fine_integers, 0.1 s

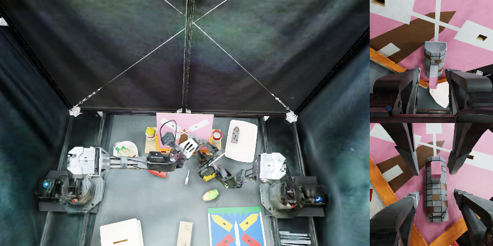R 212 -76 126, 77 63 13, 34 -57 75, 49. L 200 -46 150, 66 -40 -64, 36 -57 74, 37. Camera -217 18 1244, 43 -2 -90, 2 -100 3
21204,-7632,12641,14357,13894,22589,4914,20030,-4570,14966,22066,8357,6901,3716

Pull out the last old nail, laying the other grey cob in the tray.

21184,-7790,12615,14336,13901,22547,4605,20030,-4564,14961,22058,8346,6886,3367
